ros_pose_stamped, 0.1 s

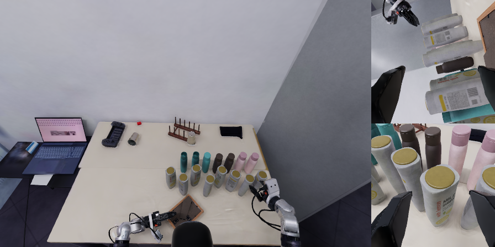R 316 -327 200, 86 30 -42, 32 -95 -2, 60. L 219 75 124, 25 -97 -2, 27 9 -96, 76. Camera -43 44 1009, 69 -4 -72, -4 -100 2
right_pose: {position: {x: 0.3161, y: -0.3272, z: 0.1998}, orientation: {x: -0.831, y: -0.132, z: -0.531, w: 0.099}}
right_gripper: {position: 0.0603}
left_pose: {position: {x: 0.2185, y: 0.0749, z: 0.1244}, orientation: {x: 0.013, y: 0.714, z: -0.674, w: 0.188}}
left_gripper: {position: 0.0757}

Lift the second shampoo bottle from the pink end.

right_pose: {position: {x: 0.3192, y: -0.3282, z: 0.1914}, orientation: {x: -0.833, y: -0.140, z: -0.527, w: 0.100}}
right_gripper: {position: 0.0618}
left_pose: {position: {x: 0.2186, y: 0.0748, z: 0.1244}, orientation: {x: 0.013, y: 0.714, z: -0.674, w: 0.188}}
left_gripper: {position: 0.0763}
